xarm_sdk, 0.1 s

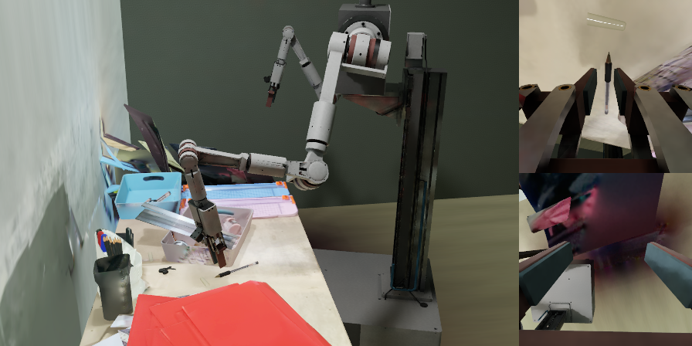R 447 -412 227, 24 0 -97, -1 -100 0, 78. L 403 715 58, -18 -19 -97, 73 -68 0, 21. Base. Camera 29 2158 857, 17 -92 -34, -98 -18 0
right.set_servo_cartesian([446.6, -412.5, 227.0, -179.7, -14.2, -0.4])
right.set_gripper_position(848)
left.set_servo_cartesian([403.1, 714.9, 58.3, -179.8, 14.9, 47.2])
left.set_gripper_position(224)
base.move(0.0, 0.0, 0.0)

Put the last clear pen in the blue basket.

right.set_servo_cartesian([446.6, -412.4, 227.0, -179.7, -14.2, -0.4])
left.set_servo_cartesian([401.9, 713.0, 51.7, -179.8, 14.9, 47.2])
left.set_gripper_position(240)
